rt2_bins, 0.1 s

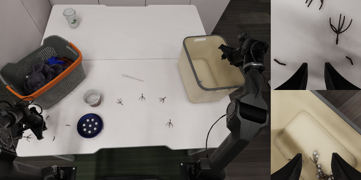R 494 -501 256, 46 -18 -87, -64 -75 -18, 39. L 237 428 52, 3 1 -100, 90 43 3, 23. Camera -2 -2 866, 48 -5 -88, -3 -100 3

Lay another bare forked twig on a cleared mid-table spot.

0 128 128 128 128 128 128 153 133 134 126 129 128 131 195
